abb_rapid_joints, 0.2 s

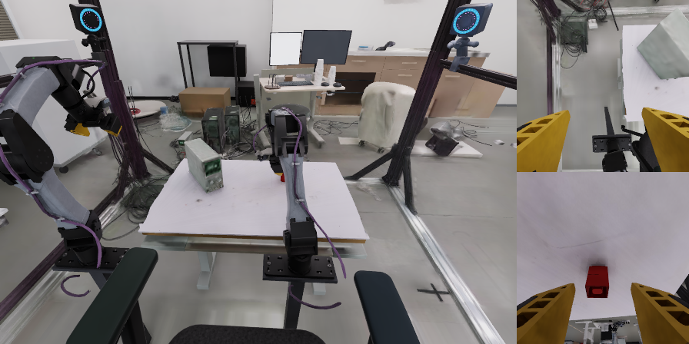R joints 8 138 124 -79 9 -70, 455 -271 56, -2 -16 -99, 98 -20 1, 68. L joints 12 78 97 -84 7 10, 273 350 294, 44 -2 -90, 0 -100 3, 93. Camera -435 -211 612, 84 4 -54, 5 -100 0
T_ROB_R: MoveAbsJ [8.3,137.7,124.2,-79.1,8.8,-70.2], vmax, fine, tool0;
T_ROB_R: g_MoveTo 67.9;
T_ROB_L: MoveAbsJ [12.4,77.5,96.8,-83.9,6.6,10.4], vmax, fine, tool0;
T_ROB_L: g_MoveTo 93.0;

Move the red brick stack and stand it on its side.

T_ROB_R: MoveAbsJ [10.6,142.5,127.8,-84.4,17.6,-64.0], vmax, fine, tool0;
T_ROB_R: g_MoveTo 66.6;
